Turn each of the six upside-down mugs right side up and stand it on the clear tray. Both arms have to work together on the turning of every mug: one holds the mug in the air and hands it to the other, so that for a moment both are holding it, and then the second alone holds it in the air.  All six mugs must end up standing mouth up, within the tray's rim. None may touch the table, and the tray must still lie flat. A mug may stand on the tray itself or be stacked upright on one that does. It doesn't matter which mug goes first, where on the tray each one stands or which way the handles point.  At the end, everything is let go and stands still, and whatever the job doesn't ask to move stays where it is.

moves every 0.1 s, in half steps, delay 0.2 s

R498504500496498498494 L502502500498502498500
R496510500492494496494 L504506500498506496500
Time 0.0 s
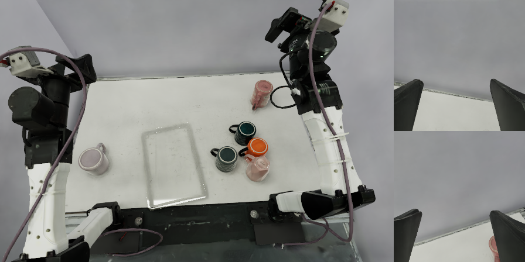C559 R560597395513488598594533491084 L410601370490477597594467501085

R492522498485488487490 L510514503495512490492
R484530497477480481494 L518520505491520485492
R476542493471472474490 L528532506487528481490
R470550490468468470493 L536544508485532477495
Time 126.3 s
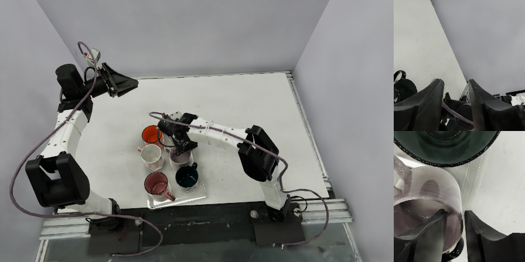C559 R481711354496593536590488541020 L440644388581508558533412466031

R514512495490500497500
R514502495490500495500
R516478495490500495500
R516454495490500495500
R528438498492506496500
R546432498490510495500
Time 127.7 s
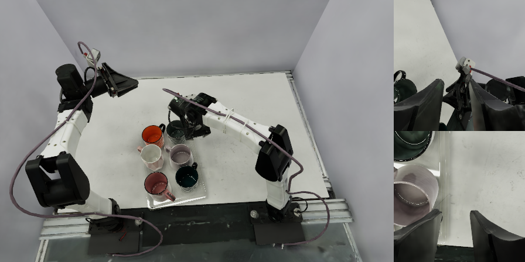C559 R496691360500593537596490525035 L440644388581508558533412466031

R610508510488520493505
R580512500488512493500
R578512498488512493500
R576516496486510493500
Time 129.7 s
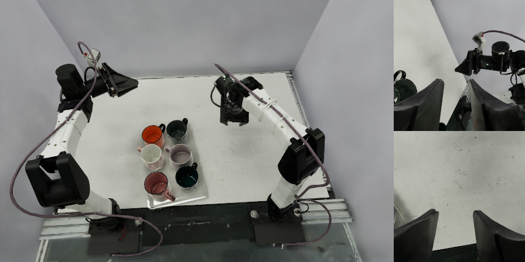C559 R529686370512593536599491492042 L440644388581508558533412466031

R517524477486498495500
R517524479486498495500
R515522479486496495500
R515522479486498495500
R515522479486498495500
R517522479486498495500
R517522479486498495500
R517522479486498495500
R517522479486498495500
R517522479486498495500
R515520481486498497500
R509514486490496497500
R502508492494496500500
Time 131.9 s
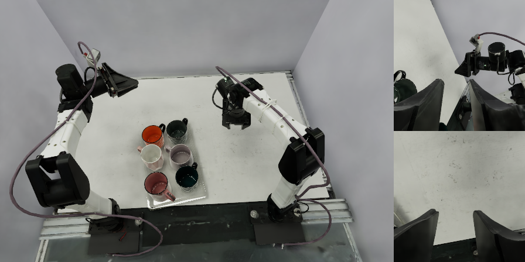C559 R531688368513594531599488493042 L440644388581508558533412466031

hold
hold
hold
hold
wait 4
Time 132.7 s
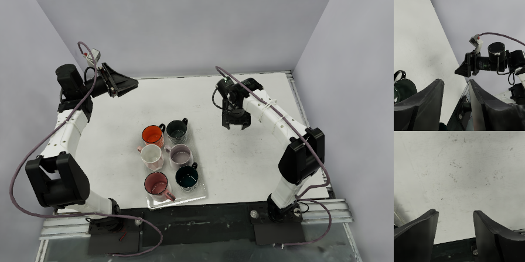C559 R531688368513594530599488494042 L440644388581508558533412466031

hold
hold
hold
hold
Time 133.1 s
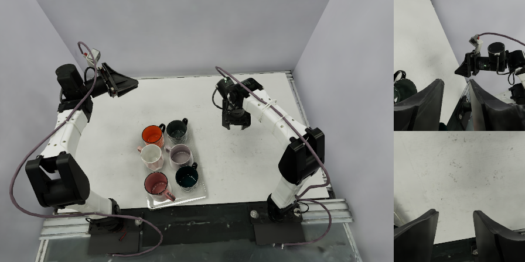C559 R531688368513594530599488494042 L440644388581508558533412466031

done
